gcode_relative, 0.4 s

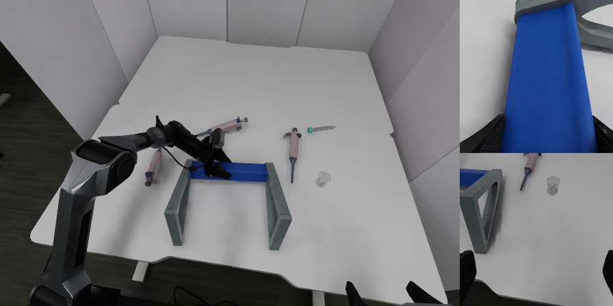R 99 -281 249, 82 12 -56, 16 -99 1, 101. L 423 46 47, -5 -75 -66, -97 -13 22, 58. Camera 24 -25 710, 57 9 -82, 15 -99 0

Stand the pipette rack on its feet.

T2 G91 G1 X1.5 Y-5.4 Z92.0 A2.4 B-18.2 C0.4 S17.9
